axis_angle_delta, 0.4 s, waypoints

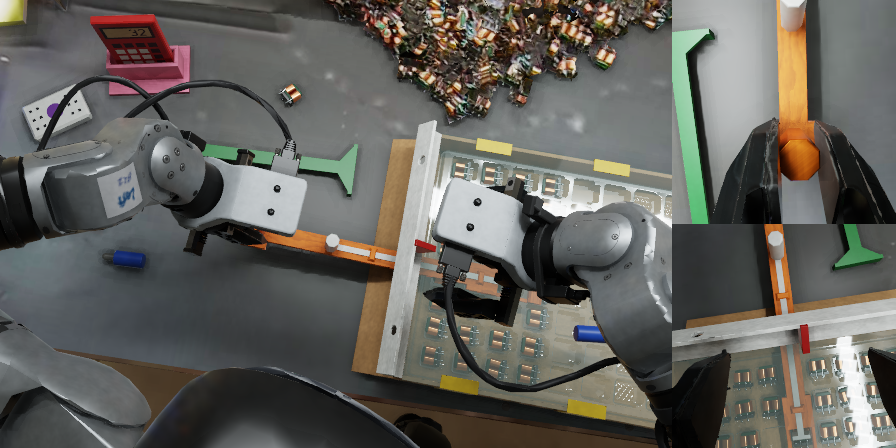R 252 -14 114, -12 58 -81, 98 17 -2, 79. L 201 151 66, 12 -42 -90, -97 -26 -1, 18. Camera 100 17 724, 20 11 -97, 47 -88 0

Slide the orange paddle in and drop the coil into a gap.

right position: 2.6 -6.0 2.9; rotation: -0.95 -0.22 -0.23 6.5; gripper: 8.0
left position: -1.9 5.2 -0.2; rotation: -0.79 -0.48 0.38 0.8; gripper: 0.0
